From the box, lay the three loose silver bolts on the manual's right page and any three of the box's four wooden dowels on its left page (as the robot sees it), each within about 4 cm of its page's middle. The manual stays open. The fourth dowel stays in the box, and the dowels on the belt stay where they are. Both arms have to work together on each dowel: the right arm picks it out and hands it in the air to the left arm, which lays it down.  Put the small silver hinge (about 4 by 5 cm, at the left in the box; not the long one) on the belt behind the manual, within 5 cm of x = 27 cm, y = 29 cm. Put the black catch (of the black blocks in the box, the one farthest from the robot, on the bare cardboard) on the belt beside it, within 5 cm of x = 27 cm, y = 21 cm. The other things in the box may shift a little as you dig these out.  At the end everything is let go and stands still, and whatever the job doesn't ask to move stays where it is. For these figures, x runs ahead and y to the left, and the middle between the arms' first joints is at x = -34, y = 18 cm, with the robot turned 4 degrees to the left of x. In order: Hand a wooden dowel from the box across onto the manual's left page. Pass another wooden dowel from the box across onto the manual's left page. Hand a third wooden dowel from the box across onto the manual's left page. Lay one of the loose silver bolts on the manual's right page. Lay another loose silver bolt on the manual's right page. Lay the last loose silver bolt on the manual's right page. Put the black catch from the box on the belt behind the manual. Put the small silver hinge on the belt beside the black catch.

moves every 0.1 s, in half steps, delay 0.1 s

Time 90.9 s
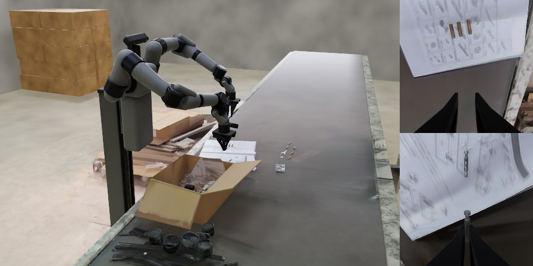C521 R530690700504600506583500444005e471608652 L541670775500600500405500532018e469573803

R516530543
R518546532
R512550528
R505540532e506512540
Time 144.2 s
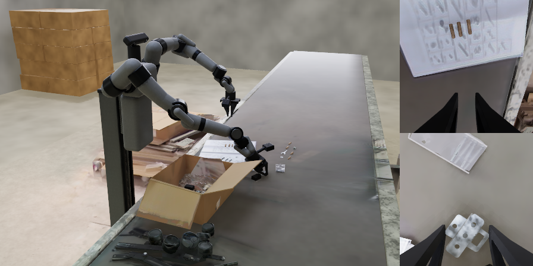C521 R577710675554582520536499407046e475627666 L541670775500600500405500532018e469573803

R501498508500500500517
R500500506500500500516
R502500506
R500500506
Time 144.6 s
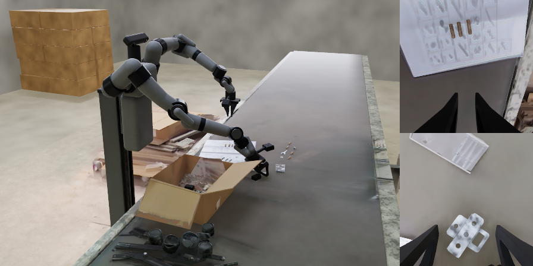C521 R577710676554582520536499407061e475627667 L541670775500600500405500532018e469573803

R499500504
R497504499
R498502494
R499502496
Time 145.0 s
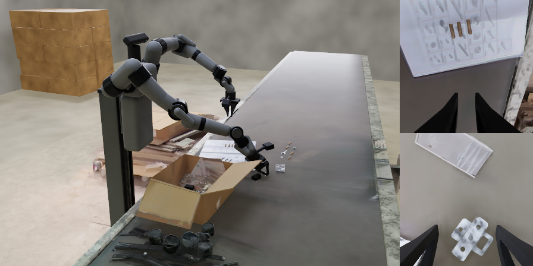C521 R577709677554581521537500407061e475627667 L541670775500600500405500532018e469573803

hold
hold
hold
hold
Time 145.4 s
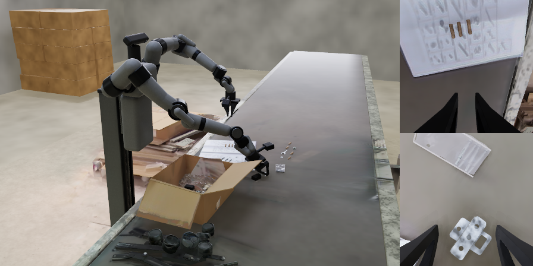C521 R577709677554582521536499407061e475627667 L541670775500600500405500532018e469573803

R497498499
R497494499
R499488496
R499490485
R497488486
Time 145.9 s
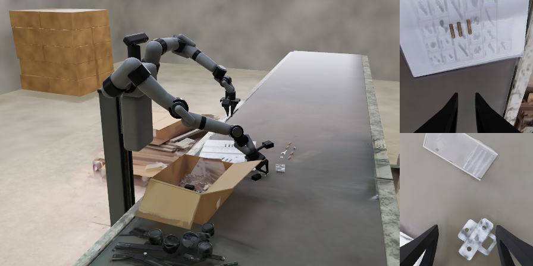C521 R577708679554581522537501407061e475625666 L541670775500600500405500532018e469573803

R495486487
R497476486
R496468482
R497446486
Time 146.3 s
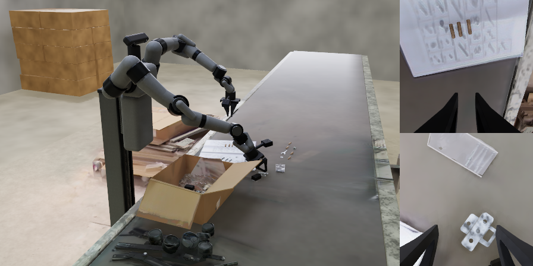C521 R575705679553582522537501407061e475622662 L541670775500600500405500532018e469573803

R497428491
R497422491
R493424492
R495456491
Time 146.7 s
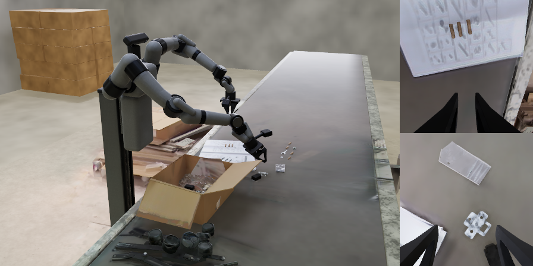C521 R573692679554582522537501407061e472620654 L541670775500600500405500532018e469573803

R499486492
R498502494
R497504497
R497504497
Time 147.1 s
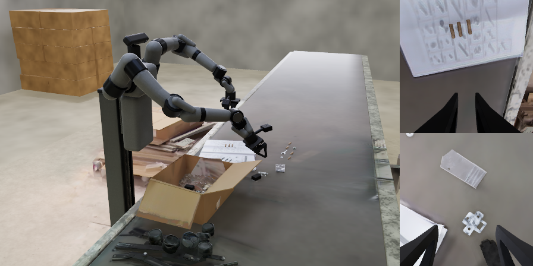C521 R574687678554581521537500407061e471618651 L541670775500600500405500532018e469573803

R497504497
R497504497
hold
hold
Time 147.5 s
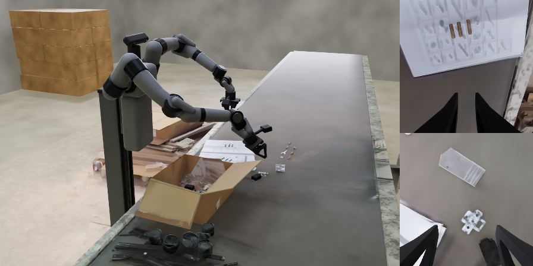C521 R573688678554581521537500407061e471618650 L541670775500600500405500532018e469573803

hold
hold
hold
hold
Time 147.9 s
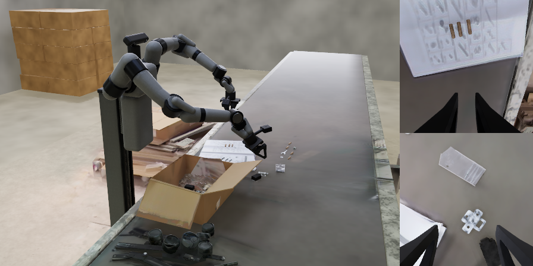C521 R573688678554581521537500407061e471619650 L541670775500600500405500532018e469573803

hold
hold
hold
hold
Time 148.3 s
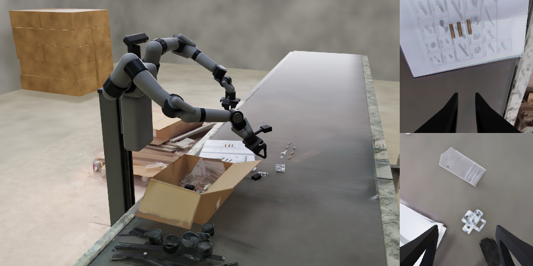C521 R573688678554581521537500407061e471619650 L541670775500600500405500532018e469573803

hold
hold
hold
hold
